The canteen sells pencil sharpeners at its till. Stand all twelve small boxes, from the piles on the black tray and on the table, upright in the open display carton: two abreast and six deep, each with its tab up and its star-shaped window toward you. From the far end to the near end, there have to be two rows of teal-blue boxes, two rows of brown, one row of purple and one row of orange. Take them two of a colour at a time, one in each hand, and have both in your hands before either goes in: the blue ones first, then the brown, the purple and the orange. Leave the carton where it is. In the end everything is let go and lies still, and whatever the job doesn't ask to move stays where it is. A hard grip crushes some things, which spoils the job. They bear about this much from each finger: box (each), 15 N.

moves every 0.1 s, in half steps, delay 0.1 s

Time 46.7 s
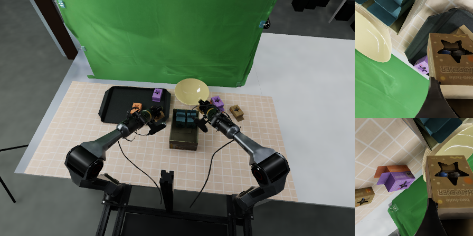C556 R540692391496569572422453541045 L476699391516575564409536481045

R432520453472448445500 L490480483511544567500
R441526456472452449500 L492482485511538559500
R449530461475458456500 L493490491506524540500
R458532464476462462500 L496496496502512522500
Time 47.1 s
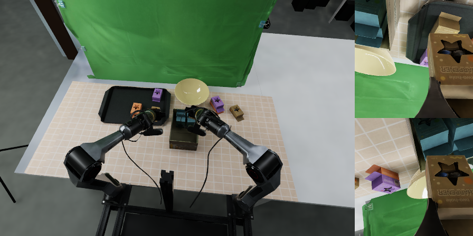C556 R528693384498580560403484518045 L476696389507575566400505504045

R475526477483476476500 L496498500501504510500
R491520487488488485500 L498500500501502506500
R498514496493496493500
R500512498495498494500
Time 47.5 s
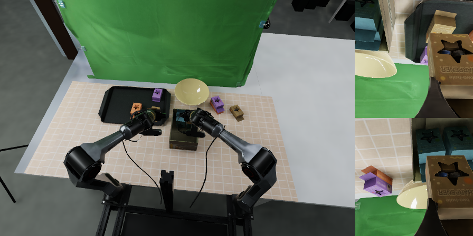C556 R526694382499582557401491511045 L476696389506575566400504505045

R500514498
R500514498
R500512498
R500508498
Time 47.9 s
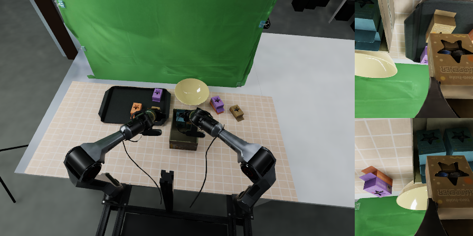C556 R526695382500583556401493510045 L476695389506575566400503506045

hold
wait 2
R500498500
R500496500
R500500500
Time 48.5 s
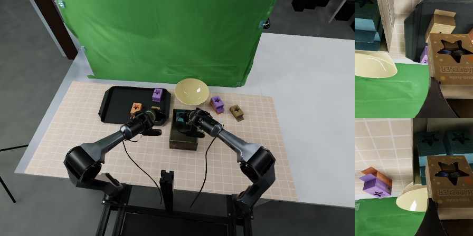C556 R526695382500583555401493510045 L476696389506575566400503506045

R500504500
R498522502496500498500
R498542504494500497500
R499566506489500495500
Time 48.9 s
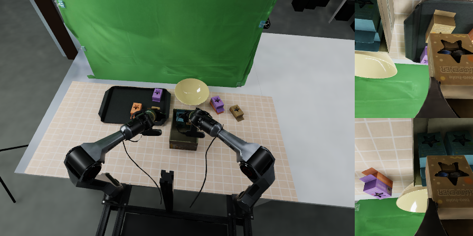C556 R526698382501584554401495510045 L476696389506575566400503506045

R499584508485500496500
R497592510485500496500
R500592514487500495500
R502582514489500495500
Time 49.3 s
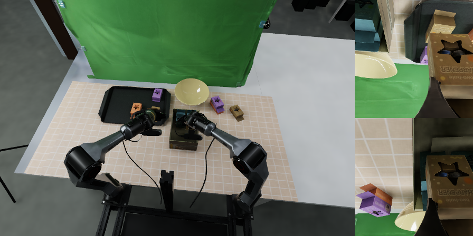C556 R525712383504588546401500510045 L476696389506575566400503506045

R504572516492500497500
R504554518
R506542519
R506526517
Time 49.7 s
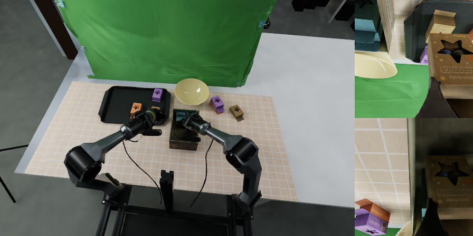C556 R525722385506590543401502510045 L476696389506575566400503506045

R506516517502500500500
R506508515
R504504516
R504504516
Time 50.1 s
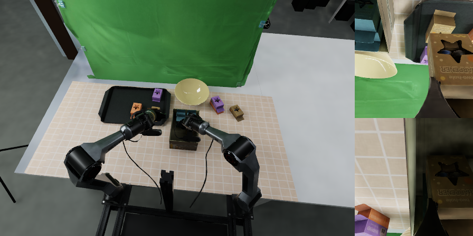C556 R525724386507591542401503510045 L476696389506575566400503506045

R502506516
R502506514
R503504512
R501500510504500500514
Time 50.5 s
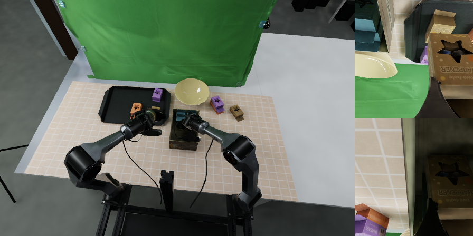C556 R525725387506590542401502510045 L476696389506575566400503506045

R499498510504500500509
R499496510
R499494508
R501482508506500501500
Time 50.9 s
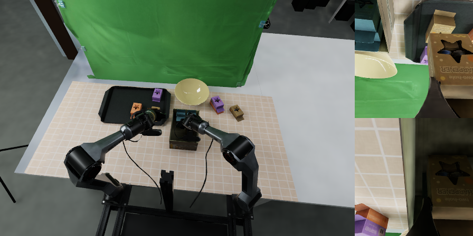C556 R525725387506590543400503510054 L476696389506575566400503506045

R503468508510500501500
R503446510519502504500
R503424510525502507500
R515426512528510515500 L526496495498502496500
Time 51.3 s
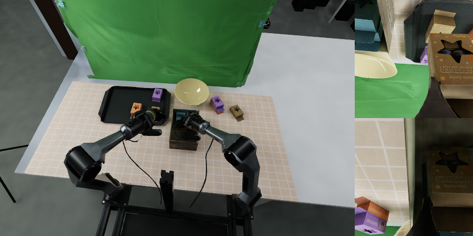C556 R525717388505586550401500511054 L476696389506575566400502506045

R530438515528516521500 L553494492497506492500
R547456521528526531500 L581492487493508487500
R561466527526534537500 L595494484490506483500
R576478532523542548519 L603498481486506483500
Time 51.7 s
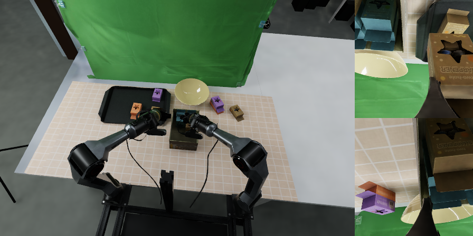C556 R533711391500579561405482524059 L489694388513576564401507511045

R584488533522548556519 L602504479484506486500
R592500532519552564509 L593512482485504492500
R598506532518556572500 L585520483483502496500
R604514531513560581500 L561536489484500504500
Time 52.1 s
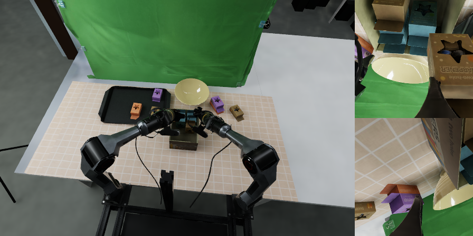C556 R549712396496572569429449548072 L505696386518579558402511515045

R606518529512564587500 L542546493485498510500
R608524526508566594500 L524566499483498514500
R609528522507566598500 L514578502482496516500
R609534518503564602500 L509588505482496516500
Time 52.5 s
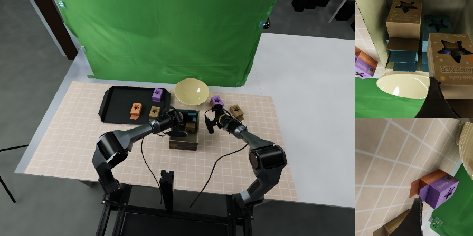C556 R569717400490564576485424563072 L509707386510585552401503513045

R608540514500566609500 L507590505483496514500
R603542507498562611500 L505580508487496507500
R601542503498558611500 L503568510488496503500
R595538500498554609500 L504550514492496499500
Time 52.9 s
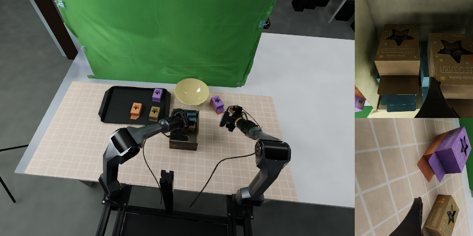C556 R585724402485558580545432558072 L509720387502589545401496512045

R588536496500548607500 L508536519495498494500
R578530493501542599500 L510520519499498492500
R570524494502536592500 L508510517501500492500
R560514497505530580500 L507502513501500494500
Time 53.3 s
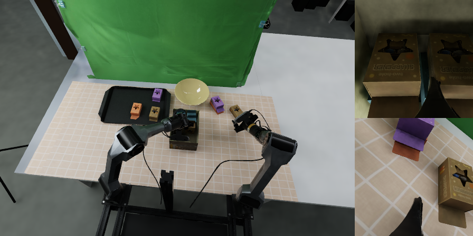C556 R601732401479549585590476536072 L510725389502590544401497512045

R552508498508524570500 L505500511501498494500
R530498499507514544500 L505506510
R510492501507504523500 L505510508
R498488502505498510500 L503508508
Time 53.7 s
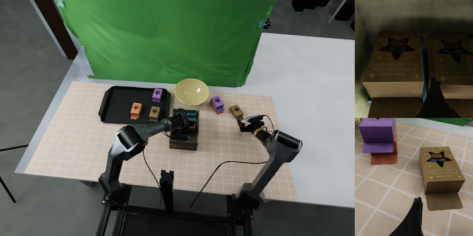C556 R606734401478543588596497526072 L510726390503590544401497512045

R496488502505498506500 L503506506
R498490500 L503502506500500496514
R498490500 L504498504500500496509
R500492500 L502498504
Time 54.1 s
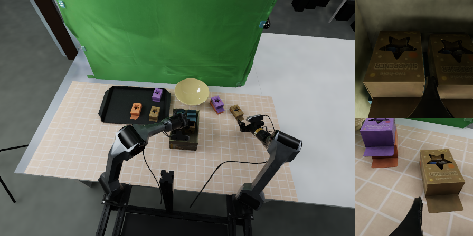C556 R606733401476541588596498527072 L510726390503590544401498512054

R500496500 L502498504
L502500504
L502498504
L502498504
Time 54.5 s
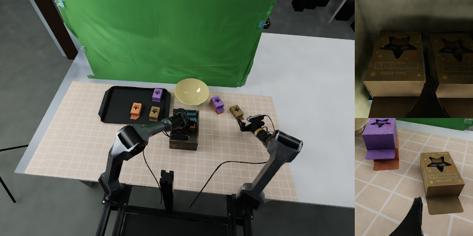C556 R606733401476540588596498527072 L510725390503589545401498512054

hold
hold
hold
hold
hold
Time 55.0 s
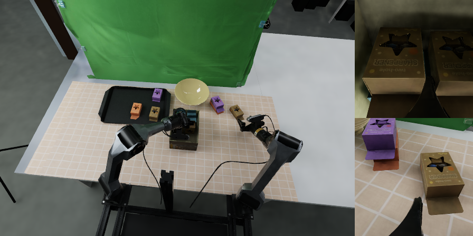C556 R606733401476540588596498527072 L511725391504589545401499512054

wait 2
L500486500502500500500
L500474500504500500500
L500450500507500493500
L498430500511498489500
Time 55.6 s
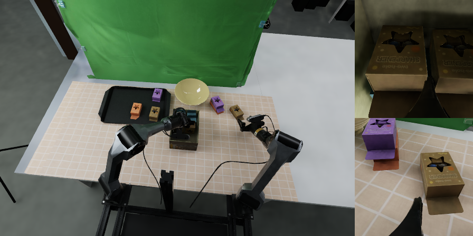C556 R606733401476540588596498527072 L511723391506589546401501511054

L488426501510488477500
L478434502507478469500
L470450503499464458500
L464462506494454448500
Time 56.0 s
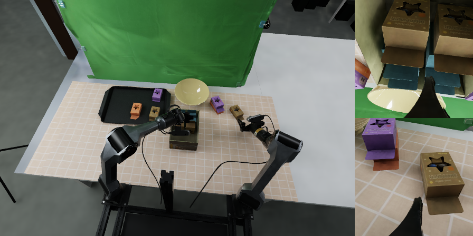C556 R606733401476540588596498527072 L510711392515584551401516503054

L459474509487444437520
L453480509484436429520
L449490512479428422509
L449496512477422418500
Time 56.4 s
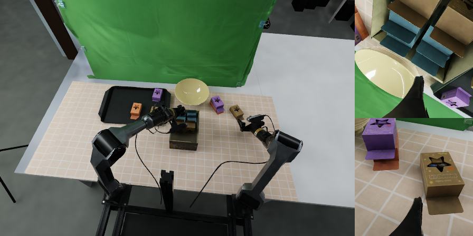C556 R606733401476540588596498527072 L502707394528580553419549468073

L447506514475416414500
L445512514472412411500
L443522514472408409500
L443528514470406407500
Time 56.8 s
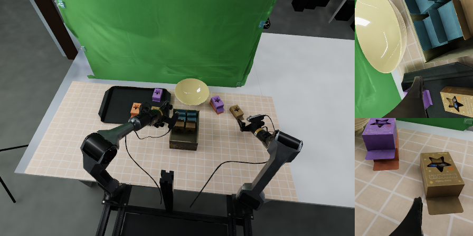C556 R606733401476540588596498527072 L492709397537572558474568432073

L445534512472406409500
L445538512472406411500
L447542512475408414500
L447546510477412418500
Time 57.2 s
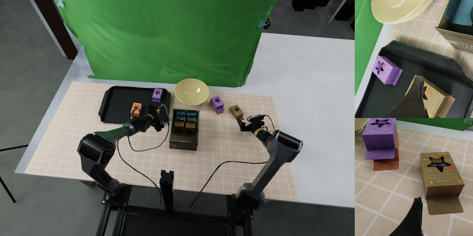C556 R606733401476540588596498527072 L483715399537563568545552427073

L449554508480418428500
L448556506483422433500
L452552503488430443500
L456548501492436449500
